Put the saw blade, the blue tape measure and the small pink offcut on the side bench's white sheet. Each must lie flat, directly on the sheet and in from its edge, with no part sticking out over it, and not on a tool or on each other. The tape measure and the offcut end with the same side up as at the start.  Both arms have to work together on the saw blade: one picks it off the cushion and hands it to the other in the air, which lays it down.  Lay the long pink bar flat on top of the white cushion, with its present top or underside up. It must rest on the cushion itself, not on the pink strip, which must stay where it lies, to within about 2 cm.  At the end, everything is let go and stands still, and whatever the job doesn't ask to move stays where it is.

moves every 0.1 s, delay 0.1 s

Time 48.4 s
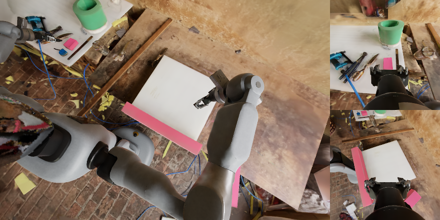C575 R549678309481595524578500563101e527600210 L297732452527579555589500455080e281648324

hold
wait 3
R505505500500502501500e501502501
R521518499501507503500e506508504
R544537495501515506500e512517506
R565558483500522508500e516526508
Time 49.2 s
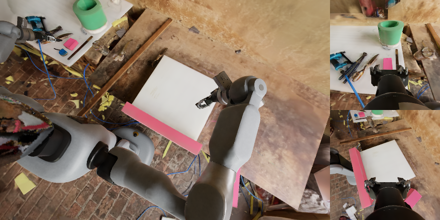C575 R557684309479594528584502555101e529603211 L298732452527579555589500455080e281648324

R581574466499527508500e518532508
R592586444496531505500e518536505
R596591421494532501500e515538502
R591586402492531498500e512537498
R581575389490529495500e509534496
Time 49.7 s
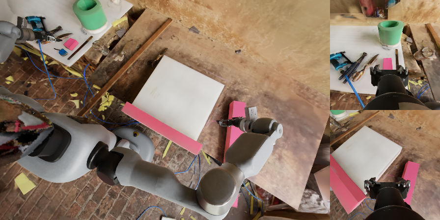C575 R601725279490594531599509506101e537618213 L298732452527579555589500455080e281648324

R566557392489524494500e506528494
R547539408490517494500e503521494
R528520442494510495500e501512495
R510507475498504498500e500504498
R502501495
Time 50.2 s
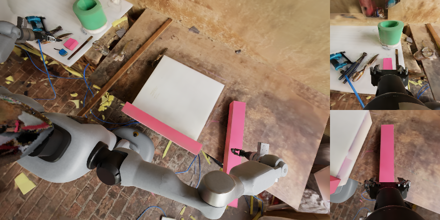C575 R621743242505598520598500479101e539628211 L298732452527579555589500455080e281648324

hold
hold
hold
R501509502
R501518503
R499525501
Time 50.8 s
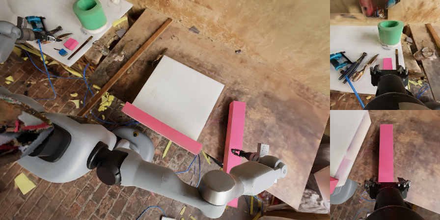C575 R621745243505598521598499479101e539630212 L298732452527579555589500455080e281648324

R499526501
R499525501499501500500
R500521501
R500513501
R500511500
